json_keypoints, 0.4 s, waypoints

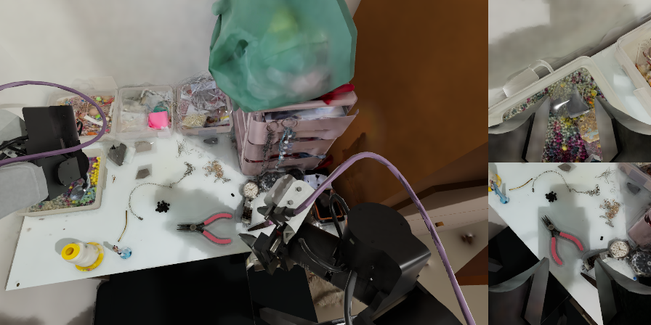R 218 -91 152, 65 67 -37, 72 -70 0, 52. L 428 335 55, 44 76 -47, 86 -51 -2, 49. Camera 122 -27 564, 46 -14 -88, -16 -98 8
{"right": {"points": [140.5, -171.2, 196.8, 192.4, -66.4, 152.0, 243.7, -116.3, 151.8]}, "left": {"points": [375.6, 243.3, 111.6, 458.3, 317.2, 54.0, 398.5, 352.5, 55.4]}}

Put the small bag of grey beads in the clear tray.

{"right": {"points": [140.4, -171.1, 196.6, 191.9, -66.1, 151.7, 243.7, -116.4, 151.5]}, "left": {"points": [348.3, 147.4, 129.5, 457.7, 185.3, 82.4, 415.5, 241.0, 81.2]}}
